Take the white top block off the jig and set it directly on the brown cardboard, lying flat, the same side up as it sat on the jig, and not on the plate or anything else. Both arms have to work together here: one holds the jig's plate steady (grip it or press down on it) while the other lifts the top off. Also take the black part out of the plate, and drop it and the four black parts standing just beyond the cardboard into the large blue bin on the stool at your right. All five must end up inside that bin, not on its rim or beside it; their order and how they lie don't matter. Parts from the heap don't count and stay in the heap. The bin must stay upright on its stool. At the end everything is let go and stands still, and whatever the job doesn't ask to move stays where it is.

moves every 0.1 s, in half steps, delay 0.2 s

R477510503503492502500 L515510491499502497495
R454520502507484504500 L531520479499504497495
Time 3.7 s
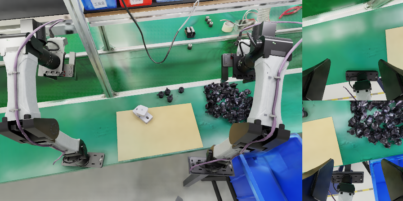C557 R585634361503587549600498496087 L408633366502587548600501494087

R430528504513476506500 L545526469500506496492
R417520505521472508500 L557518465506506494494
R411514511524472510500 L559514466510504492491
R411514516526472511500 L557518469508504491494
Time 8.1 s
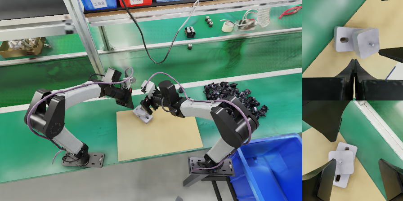C557 R489685368421543542544492590078 L475691363563576516571452448000

R493500496 L509486508504504493500
R498500496 L507490507
L502494504
hold
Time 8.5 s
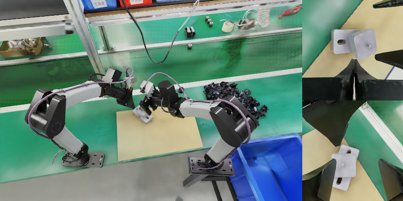C557 R487684367419542541541491591078 L477690364566573515567451445000

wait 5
R495504490496500500500 L501506506
R486508480493498500500 L502510513498500503500
R481516470487498499500 L503520518497502505500
R480526467483500497500 L504526521497502505500
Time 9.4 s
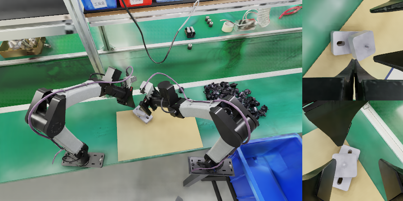C557 R486684365418542540540491591078 L477690365566573515567450445000

R490542478483504494500 L501542510493504507500
R499556490482506491500 L499552502491506506500
R509558501483508490500 L498554499493506507500
R509554505485510491500 L500548500494506506500
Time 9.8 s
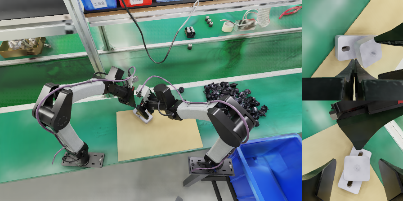C557 R482688361418545534536496593078 L477696367564576511568450446000

R509538505490508494500 L500534500498506503500
R507526507491508495500 L500524500
R506514509495508497500 L498516499
R506508509496508500500 L496516495
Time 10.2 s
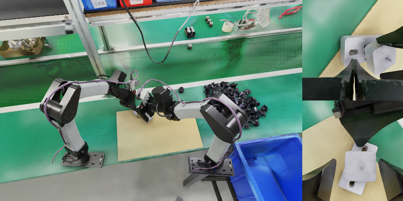C557 R483695360420550532536499593078 L477702367562578507568451446000

R506506509496508500500 L493522489
R505506510496508500500 L490528482
R506506509496508500500 L487534476493502503500
R506506509496508500500 L486536473492502502500
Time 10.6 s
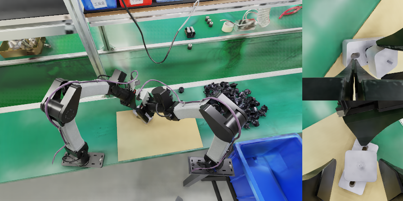C557 R483695360420550532537499593078 L477703368563577510567452444000

R504502509498508499500 L484538472493500503500
R505502508498506499500 L481544470492500505500
R503500507 L479544469492500509500
R501500506 L478544468490500513500
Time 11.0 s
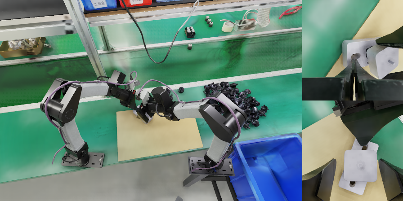C557 R483696360421551533539500592078 L478703369567574510564449443000

L477546469491498515500
L475544468491498515500
L475544468491498515500
R497496501 L474546470491498515500
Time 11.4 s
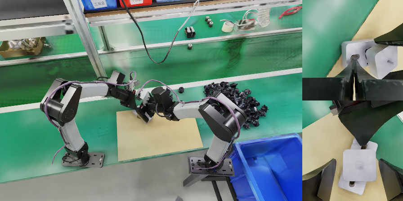C557 R483697361421551534540501592078 L478703369568573510564448443000

R497496501 L474546470491498515500
R499496502 L475546468490498517500
R499496502 L475546468490498517500
R499496502 L472546469490498517500
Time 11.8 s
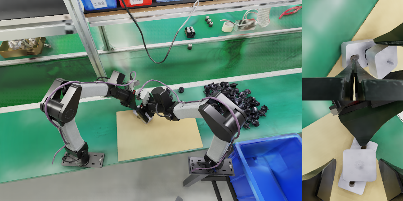C557 R483696361421551534540501592078 L478703369568573510563448442000

R497496501 L472546469490498517500
R497496501 L472546469490498517500
R499496502 L474546470490498517500
L472546469490498517500
L472546469490498517500
L472546469490498517500
L475546468490498517500
R499500497500500500460 L475546468490498517500
R498498499502500501460 L475546468490498517500
R500498500502500501467 L472546469490498517500
R500498500502500501475 L472546469490498517500
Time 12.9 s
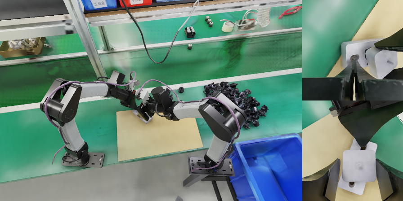C557 R483696361421552534540501592055 L478703369568573510563448442000

R500498500502500501475 L472546469490498517500
R500498500502500501475 L472546469490498517500
R500472500506500506490 L472546469490498517500
R500446500511500509490 L472546469490498517500
R507418497515498514490 L472546469490498517500
R515392495520498517490 L475546468490498517500
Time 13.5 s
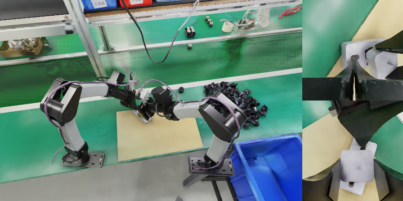C557 R483696361421551534540500592055 L478703369568573510563448442000

R540422485513498513490 L475546468490498517500
R563466473504498505490 L475546468490498517500
R580512465496498495490 L472546469490498517500
R581530456491496492490 L472546469490498517500
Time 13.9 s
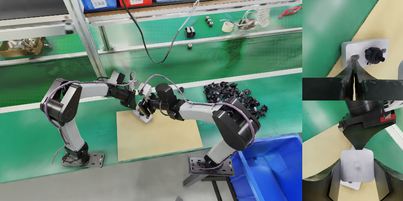C557 R487682360418542539542496591055 L478703369568573510563448442000

R575524454493492493490 L472546469490498517500
R572518455495490497490 L472546469490498517500
R568524457495490497490 L472546469490498517500
R564534457495490497490 L472546469490498517500
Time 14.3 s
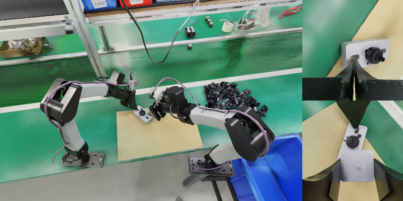C557 R501687356422549539544499590055 L478703369568573510563448442000

R544552463497490498490 L473546467490498517500
R523558470498488499490 L475546468490498517500
R505546480501488503490 L473546467490498517500
R495534492506490506490 L472546469490498517500
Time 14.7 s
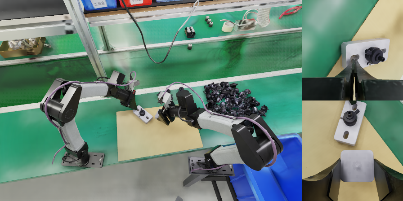C557 R511696351424554536544502590055 L478703369568573510563448442000

R491524499509492508490 L472546469490498517500
R490520501509492508490 L472546469490498517500
R490514501509492508490 L472546469490498517500
R490508501509492508490 L472546469490498517500
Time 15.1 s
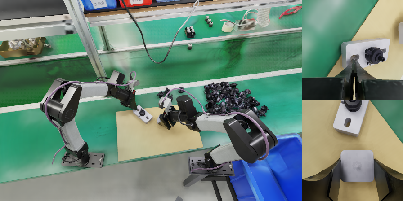C557 R512703350424555534543503590055 L478703369568573510563448442000

R491506499509492508490 L473546467490498517500
R492510498507492507490 L475546468490498517500
R493512496506494506490 L473546467490498517500
R494512494506494506490 L472546469490498517500
